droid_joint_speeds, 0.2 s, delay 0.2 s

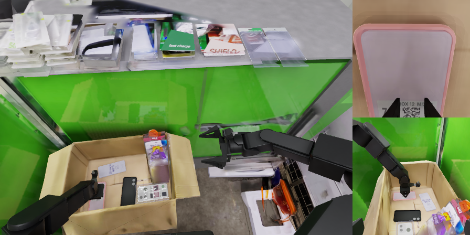R joints 71 130 -52 -102 -80 37 -19, 394 -89 490, 5 98 -21, 100 -5 -2, 99. L joints 45 -52 -94 68 95 18 -41, 359 421 27, 0 0 -100, 5 -100 0, 24. Camera 92 50 1140, 56 -6 -83, -6 -100 3

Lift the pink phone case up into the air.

[0.00, 0.00, 0.00, 0.00, 0.00, 0.00, 0.00, 0.01, 0.06, -0.06, -0.02, 0.17, 0.01, 0.09, -0.21, 0.76]
